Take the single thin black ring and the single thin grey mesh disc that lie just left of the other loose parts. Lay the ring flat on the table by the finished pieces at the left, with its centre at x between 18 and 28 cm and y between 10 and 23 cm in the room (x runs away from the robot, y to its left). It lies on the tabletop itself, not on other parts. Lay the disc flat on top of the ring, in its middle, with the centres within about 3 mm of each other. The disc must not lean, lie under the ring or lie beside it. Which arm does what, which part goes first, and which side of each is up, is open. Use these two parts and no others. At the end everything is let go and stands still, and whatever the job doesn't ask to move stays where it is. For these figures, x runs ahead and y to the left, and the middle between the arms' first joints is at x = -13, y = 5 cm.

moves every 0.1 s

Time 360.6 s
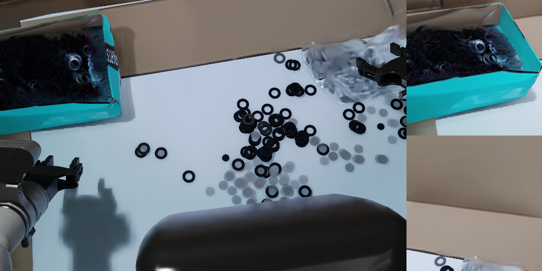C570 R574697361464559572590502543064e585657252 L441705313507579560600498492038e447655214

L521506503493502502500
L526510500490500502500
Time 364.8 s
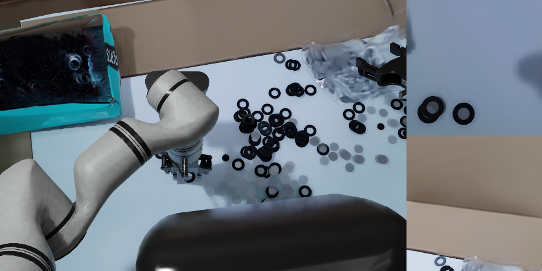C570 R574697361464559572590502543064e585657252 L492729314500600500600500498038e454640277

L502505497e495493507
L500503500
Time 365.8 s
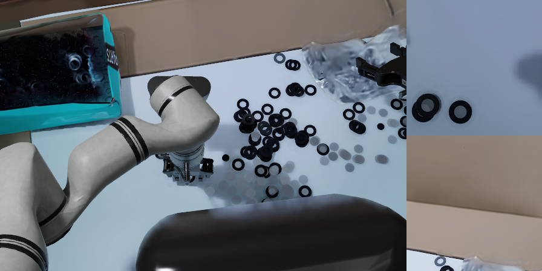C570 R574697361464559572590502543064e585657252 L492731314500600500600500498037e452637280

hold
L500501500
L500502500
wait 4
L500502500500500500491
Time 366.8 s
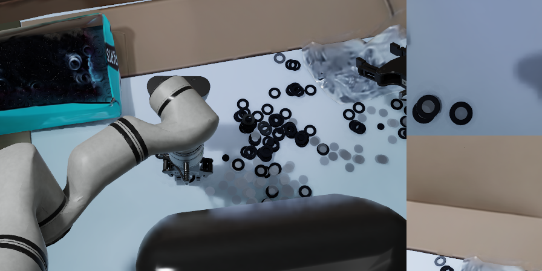C570 R574697361464559572590502543064e585657252 L492731314500600501600500498027e452637280

L500500499499500500487
L500500499500500500492
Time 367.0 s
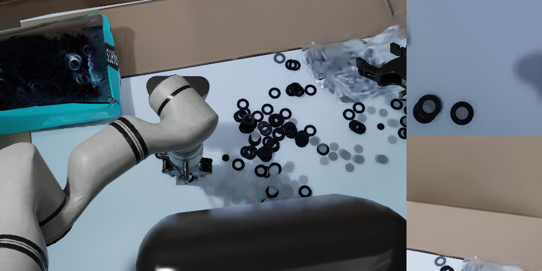C570 R574697361464559572590502543064e585657252 L492731314500600500600500498022e452637280

L501500499500500500495
L500500499500500500495
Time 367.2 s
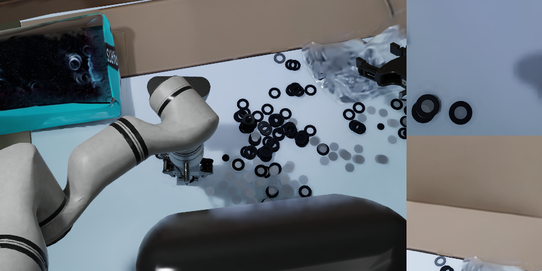C570 R574697361464559572590502543064e585657252 L492731314500600500600500498022e452637280

L500500500500500500495
L498495501500500500505
L495489502
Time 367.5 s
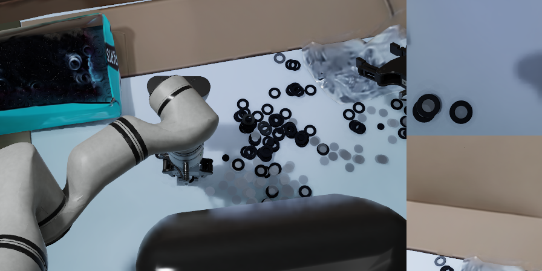C570 R574697361464559572590502543064e585657252 L492731314500600500600500498022e452637280

L488489506e486489508
L482492508e484488508
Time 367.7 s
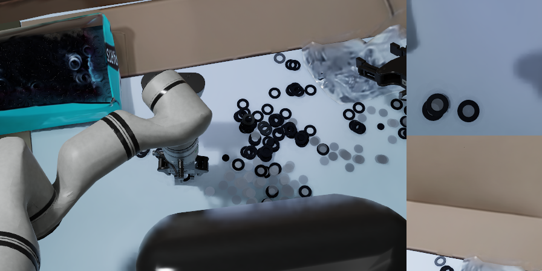C570 R574697361464559572590502543064e585657252 L489728314500600500600500498022e449635281

L486495508
L490498506
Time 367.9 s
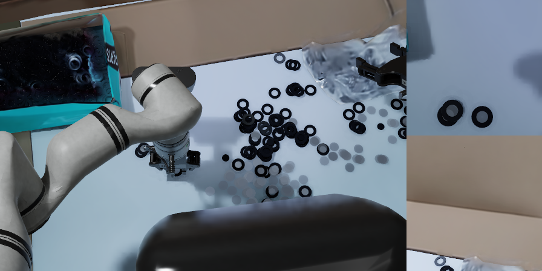C570 R574697361464559572590502543064e585657252 L486727316500600500600500499022e447634282

L491500504
L489500505
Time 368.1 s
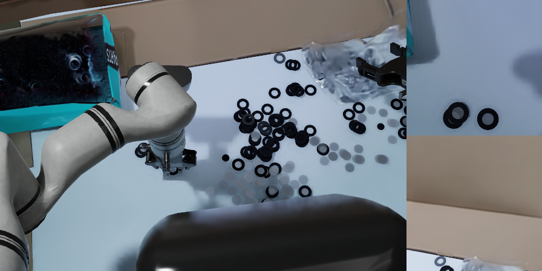C570 R574697361464559572590502543064e585657252 L484728317500600500600500498022e445634282

L491500504
L494502503
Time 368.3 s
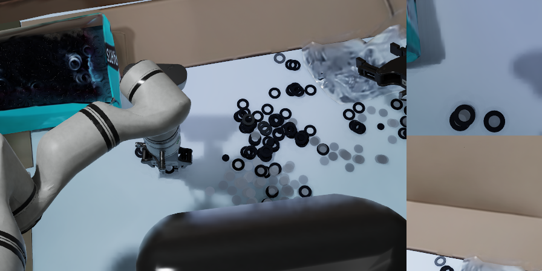C570 R574697361464559572590502543064e585657252 L483728317500600500600500498022e444633282

L496505502e498496503
L498506502e499496503
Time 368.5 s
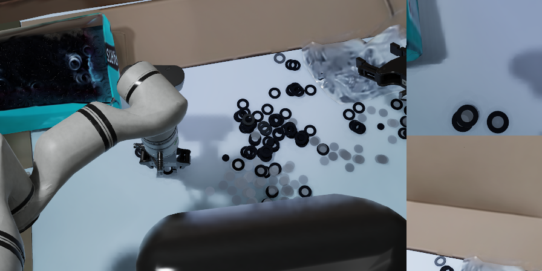C570 R574697361464559572590502543064e585657252 L482729317500600500600500498022e444633282

L497504503
L499503502
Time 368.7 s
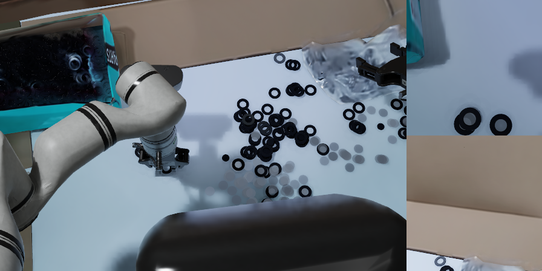C570 R574697361464559572590502543064e585657252 L481730318500600500600500498022e444633282

L500503501
L500502500
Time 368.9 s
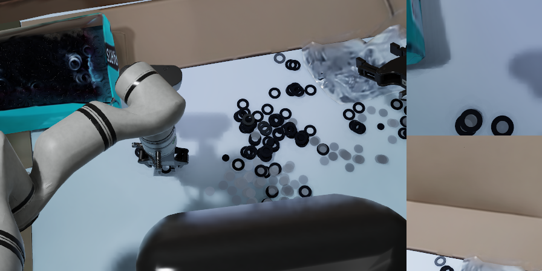C570 R574697361464559572590502543064e585657252 L481730318500600500600500498022e444633282

hold
hold
hold
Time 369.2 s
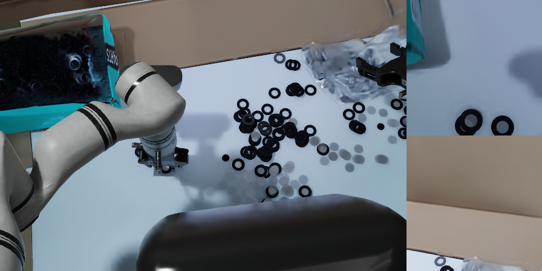C570 R574697361464559572590502543064e585657252 L481730318500600500600500498022e444633282

L501501500500500500514
L501501500500500500509
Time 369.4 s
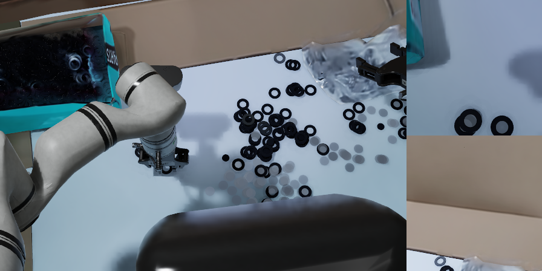C570 R574697361464559572590502543064e585657252 L481731318500600500600500498028e444633282

L500500500500500500505
hold
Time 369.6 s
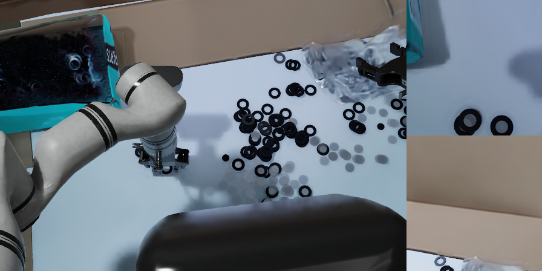C570 R574697361464559572590502543064e585657252 L481731318500600500600500498031e444633282

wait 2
L502496499
L504492497
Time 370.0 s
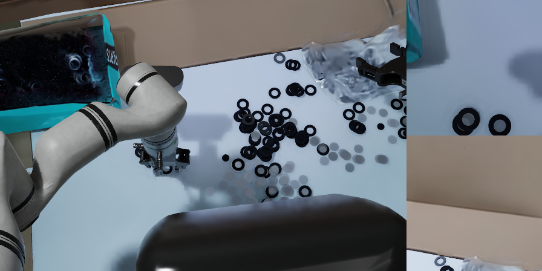C570 R574697361464559572590502543064e585657252 L482730317500600500600500499031e444633282

L513491492500508500500
L521493488500516500500
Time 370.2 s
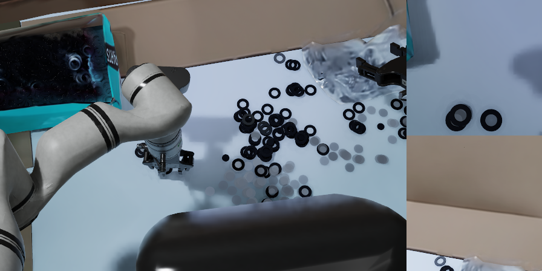C570 R574697361464559572590502543064e585657252 L484728316500600500600500495031e444632283

L529496484500517500500
L529498483500514500500
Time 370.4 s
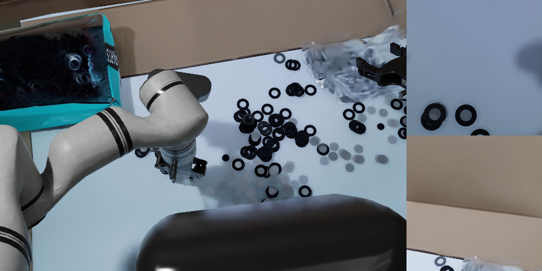C570 R574697361464559572590502543064e585657252 L491727313501600500598499480031e447632283

L523498486500512500500
L518500489500511500500
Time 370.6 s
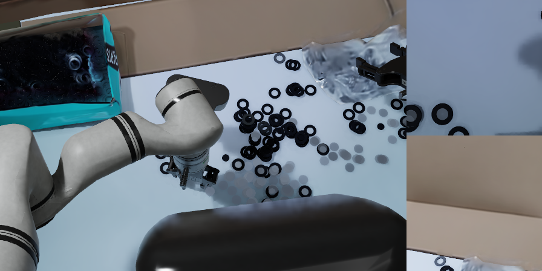C570 R574697361464559572590502543064e585657252 L494727310501600500596499474031e449633284

L515501491500511501500e511494505
L514502492500509500500e511492506
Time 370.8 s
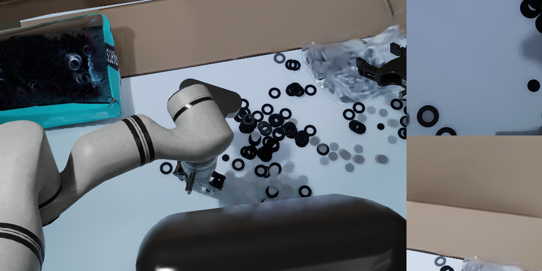C570 R574697361464559572590502543064e585657252 L497728308500600500594500466031e452632284

L512501495500507500500
L506500497500504500500
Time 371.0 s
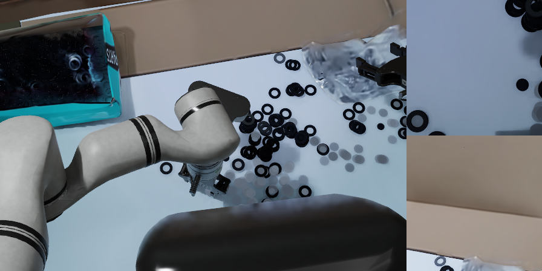C570 R574697361464559572590502543064e585657252 L500728307500600500592500461031e453631285

L505502498500507500500
L504505498500510500500
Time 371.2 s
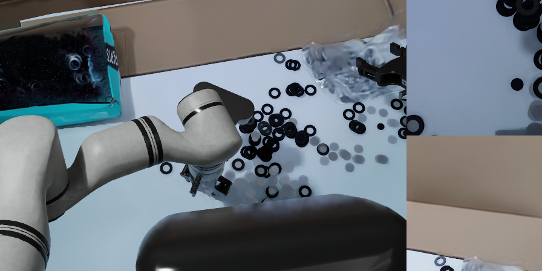C570 R574697361464559572590502543064e585657252 L500729307500600500590500455031e454631285

L505506498500510500500
L504504498500507500500
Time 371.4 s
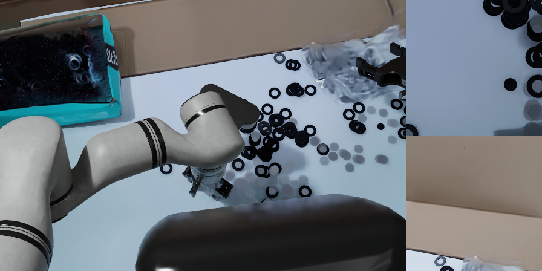C570 R574697361464559572590502543064e585657252 L501730307500600500586500450031e455631285

L503503499e502494504
L501504499e502493505
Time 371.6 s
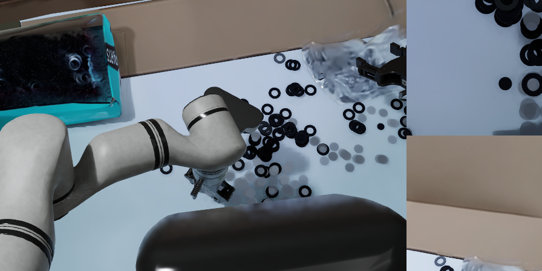C570 R574697361464559572590502543064e585657252 L502731306500600500585500448031e456630286

L500503502
L500503501
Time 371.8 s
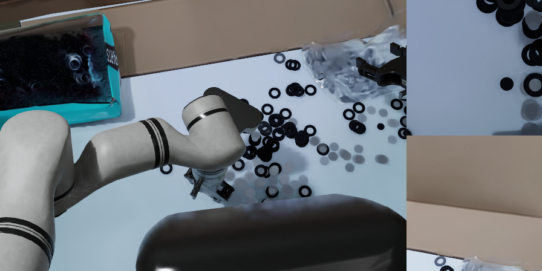C570 R574697361464559572590502543064e585657252 L501731306500600500586500448031e456629286

L501502501
L500502501
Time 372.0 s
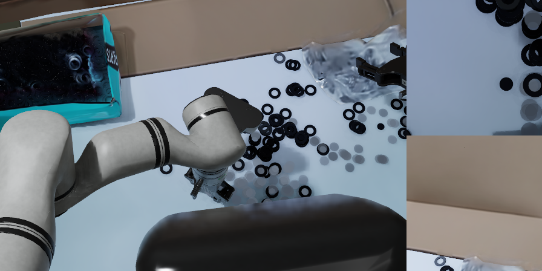C570 R574697361464559572590502543064e585657252 L502731306500600499586500448030e456629286

L500502501
L500502501
L500502501
L500502501
L500502501
L500502501
L500502501501500500491
L500502501501500500491
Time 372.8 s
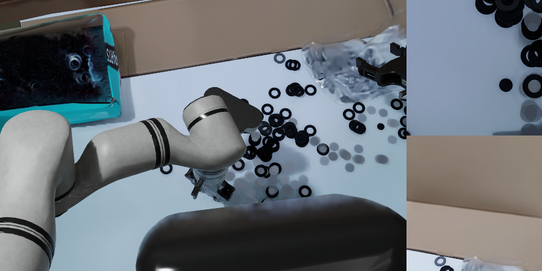C570 R574697361464559572590502543064e585657252 L502731306500600500585500448025e456629286

L499501501500500500483
L499501500500500500488
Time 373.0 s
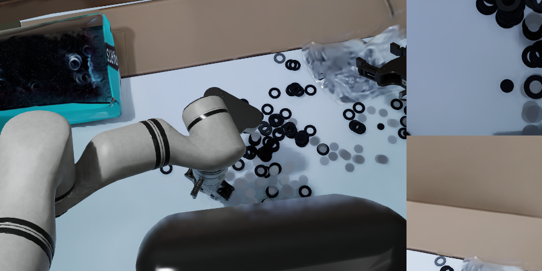C570 R574697361464559572590502543064e585657252 L501731307500600500585500448016e456629286

L500500500500499500493
L501500499500500500495
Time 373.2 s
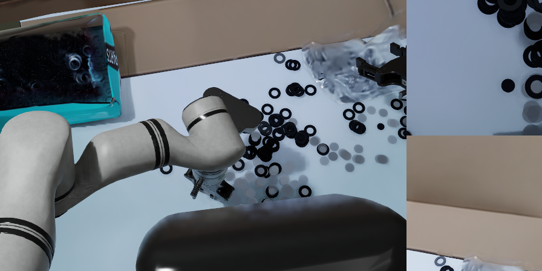C570 R574697361464559572590502543064e585657252 L501732307500600500586500448016e456629286

L500500500500500500495
L500500500500500500495
L498496501500500500505
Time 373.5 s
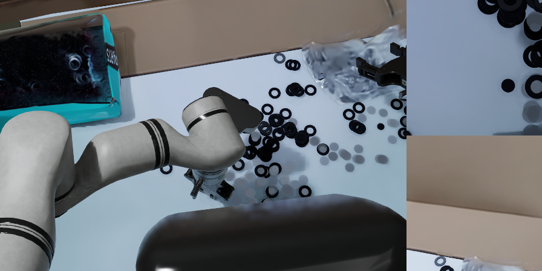C570 R574697361464559572590502543064e585657252 L501731307500600500586500448016e456629286

L496492502
L485490508500492500500
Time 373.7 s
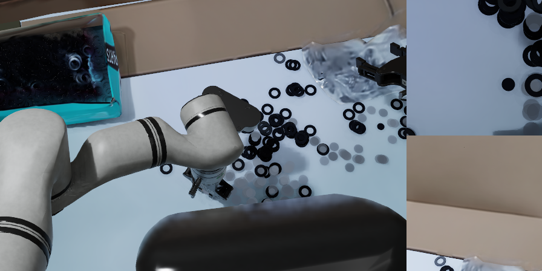C570 R574697361464559572590502543064e585657252 L500730307500600500586500450016e454628287

L478491514500485500500e481490505
L470495517500483500500e478491504
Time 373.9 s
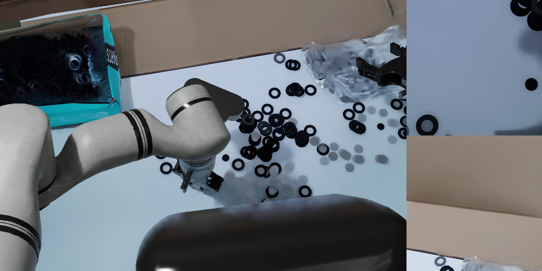C570 R574697361464559572590502543064e585657252 L495728310500600500592500460016e450627287

L473496516500486500500
L476498513500488500500
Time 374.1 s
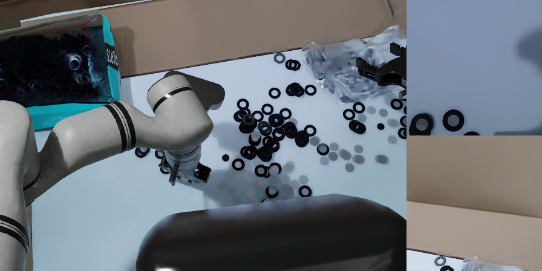C570 R574697361464559572590502543064e585657252 L490728313500600500595500468016e447626288

L482499511500489500500
L484500509500489500500
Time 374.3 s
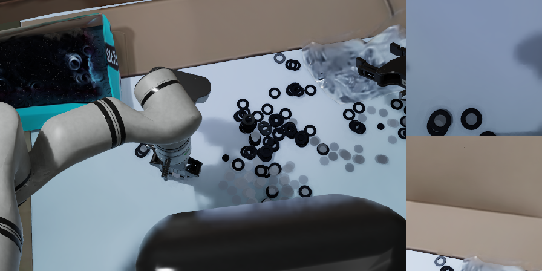C570 R574697361464559572590502543064e585657252 L486728314500600500597500475016e445626287

L488500507500491499500
L490501506500493499500
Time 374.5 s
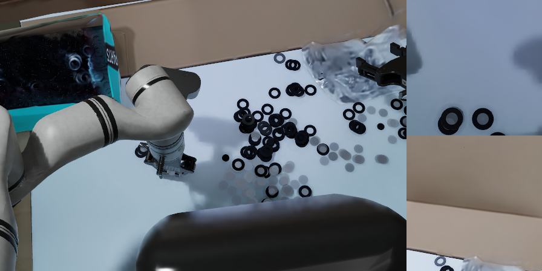C570 R574697361464559572590502543064e585657252 L484728315500600500598500481016e443626287

L493501505500494500500
L495502504500492500500
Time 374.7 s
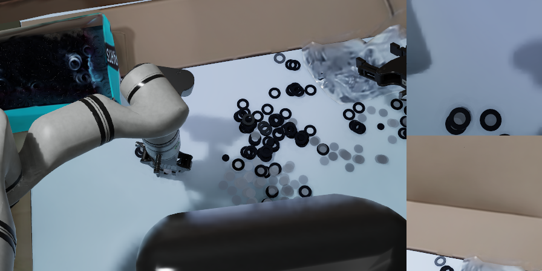C570 R574697361464559572590502543064e585657252 L482728316500600500599500485016e442626287

L497503503500490500500
L497505503500490500500
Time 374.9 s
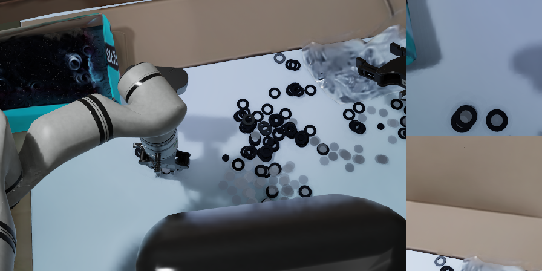C570 R574697361464559572590502543064e585657252 L482729316500600500600500492016e443626286

L498504503500492500500
L499503502500495499500
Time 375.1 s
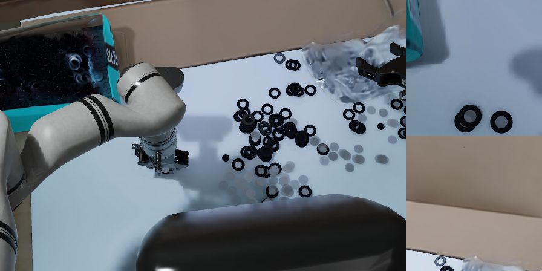C570 R574697361464559572590502543064e585657252 L481730317500600500600500497016e443627286

L501503501
L500502501
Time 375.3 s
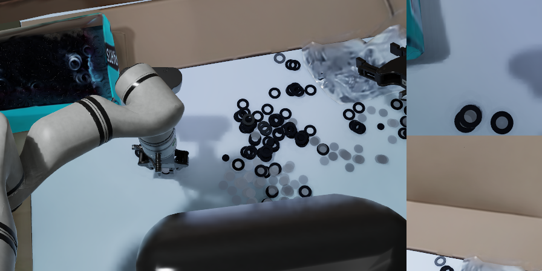C570 R574697361464559572590502543064e585657252 L481730317500600500600500498016e443627286

hold
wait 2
L500500502
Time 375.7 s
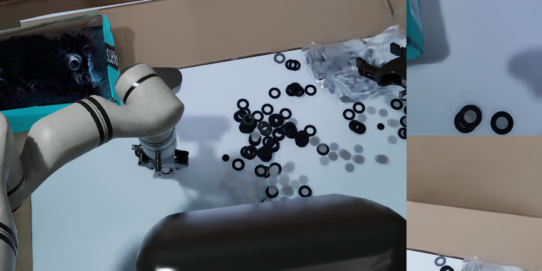C570 R574697361464559572590502543064e585657252 L481730317501600500600499498016e443627286

L500500503
L501500502
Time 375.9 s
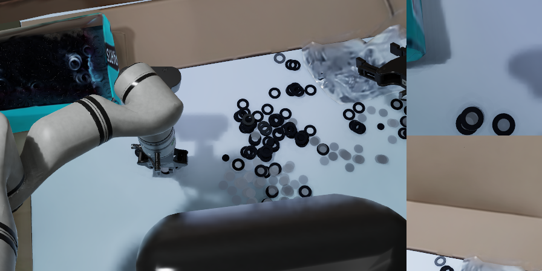C570 R574697361464559572590502543064e585657252 L481731317500600500600500499016e443627286

hold
L502499501
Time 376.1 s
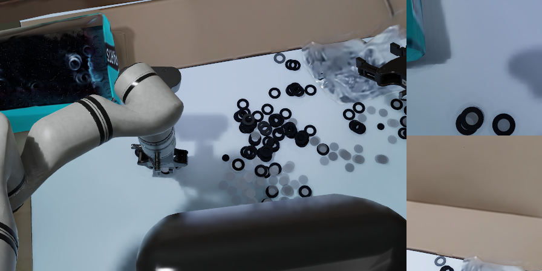C570 R574697361464559572590502543064e585657252 L481731317500600500600500499016e443627286

hold
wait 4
L500500500500501500514
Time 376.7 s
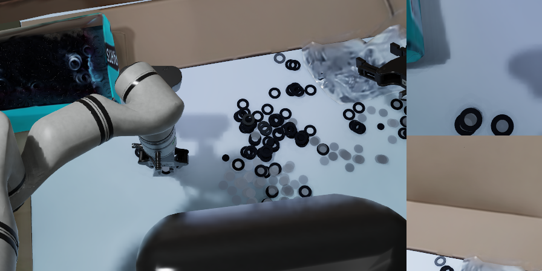C570 R574697361464559572590502543064e585657252 L481731318501600500600499498017e443627286

L500500500500500500509
L500500500500500501505
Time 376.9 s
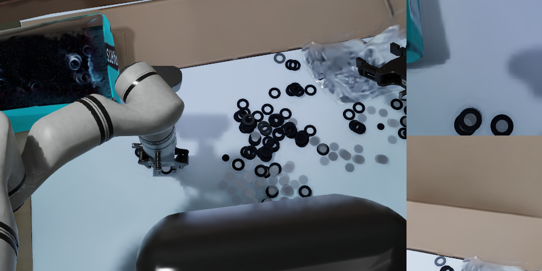C570 R574697361464559572590502543064e585657252 L481731318501600500600499498026e443627286

hold
hold
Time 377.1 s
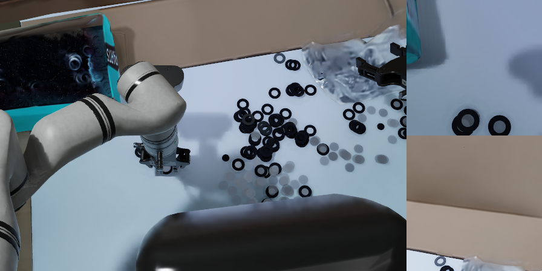C570 R574697361464559572590502543064e585657252 L482730318501600500600499498025e444627286

L498501499
L498496499
